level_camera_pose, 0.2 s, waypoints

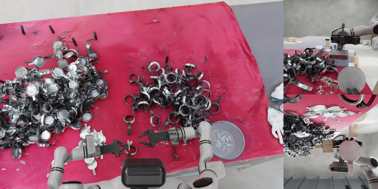R 11 1101 258, -99 -5 -16, 16 3 -99, 26. L -69 1194 244, 96 21 19, 20 -3 -98, 8. Camera 1340, 1 91 42, 100 -1 0
R503775315401495484516503401026 L483798311596521519520497402008

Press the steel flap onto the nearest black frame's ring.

R502775314402494484516502401026 L484797312597516519519497402000
